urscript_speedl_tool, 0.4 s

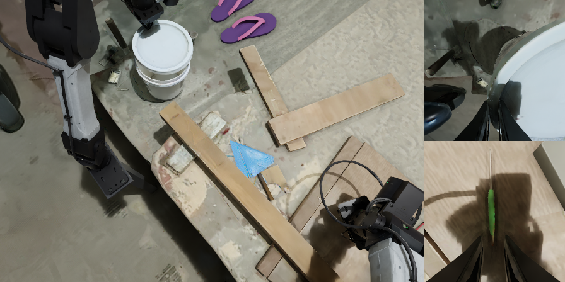R 355 698 -2, 24 97 9, 34 1 -94, 27. L -184 670 545, -11 99 2, 62 9 -78, 14. Camera 744, 1 96 27, 100 -1 0

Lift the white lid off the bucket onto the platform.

speedl(in_tool([0.005, -0.006, 0.049, -0.01, -0.01, -0.02]), a=5) # right
rq_move(187) # right
speedl(in_tool([-0.040, 0.129, -0.032, -0.03, 0.04, 0.01]), a=5) # left
rq_move(255) # left
